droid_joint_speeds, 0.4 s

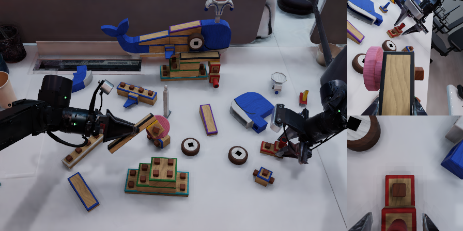R joints -10 129 103 -58 -30 -80, 466 -292 37, 14 47 -87, 95 -31 -1, 46. L joints -6 115 83 -21 71 14, 427 94 157, 8 -96 -26, -73 -24 64, 31. Camera 6 2 707, 64 0 -77, 1 -100 1

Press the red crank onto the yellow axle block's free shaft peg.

[0.02, 0.02, -0.04, 0.08, 0.00, 0.03, 0.48, 0.00, 0.00, 0.00, 0.00, 0.00, 0.00, 0.80]
